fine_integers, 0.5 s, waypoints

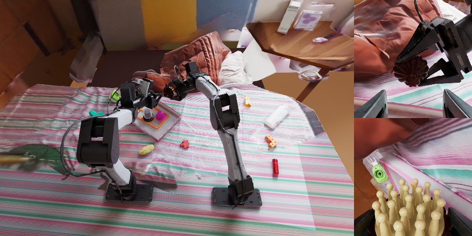R 512 87 91, 12 80 -58, -51 -45 -73, 67. L 438 145 162, 77 -53 -36, -51 -85 17, 53. Camera -160 4 842, 56 4 -83, 4 -100 -2
51188,8655,9128,-21005,6552,1762,6681,43828,14544,16166,22335,-4756,14413,5326

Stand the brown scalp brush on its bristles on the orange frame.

50877,9067,11207,-20321,7922,2379,5013,43778,14575,15290,22571,-4609,14204,5292
